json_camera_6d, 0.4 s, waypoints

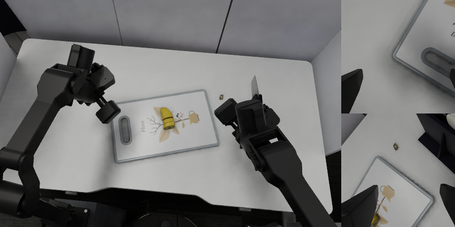R 196 28 747, 2 -27 96, 67 72 19, 61. L -213 -50 814, 16 8 98, 66 74 -17, 86. Camera 896, 1 -38 -92
{"right": {"position": [0.196, 0.028, 0.747], "rotation": [0.745, -0.637, -0.196, 0.666, 0.721, 0.189], "gripper": 0.061}, "left": {"position": [-0.213, -0.050, 0.814], "rotation": [0.736, -0.674, -0.070, 0.658, 0.735, -0.166], "gripper": 0.086}}

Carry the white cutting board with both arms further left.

{"right": {"position": [0.157, 0.060, 0.796], "rotation": [0.923, -0.383, -0.043, 0.383, 0.899, 0.215], "gripper": 0.055}, "left": {"position": [-0.188, -0.032, 0.874], "rotation": [0.919, -0.393, 0.046, 0.388, 0.872, -0.298], "gripper": 0.086}}
